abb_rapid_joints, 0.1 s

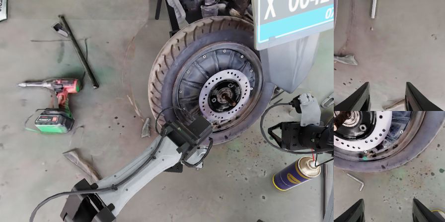R joints -24 74 88 -80 -30 -24, 271 -256 291, 52 31 -79, 19 -95 -24, 50. L joints -45 94 80 -76 -16 47, 237 54 149, 20 18 -96, -98 6 -19, 37. Camera -5 52 892, 48 0 -87, 1 -100 0
T_ROB_R: MoveAbsJ [-23.8,73.6,87.5,-79.8,-29.7,-24.0], vmax, fine, tool0;
T_ROB_R: g_MoveTo 50.2;
T_ROB_L: MoveAbsJ [-45.2,93.8,80.1,-75.8,-15.6,47.3], vmax, fine, tool0;
T_ROB_L: g_MoveTo 37.2;

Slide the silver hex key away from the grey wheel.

T_ROB_R: MoveAbsJ [-26.1,72.7,85.4,-78.9,-36.9,-28.6], vmax, fine, tool0;
T_ROB_R: g_MoveTo 49.5;
T_ROB_L: MoveAbsJ [-53.2,103.9,84.8,-75.3,-20.2,59.6], vmax, fine, tool0;
T_ROB_L: g_MoveTo 36.5;
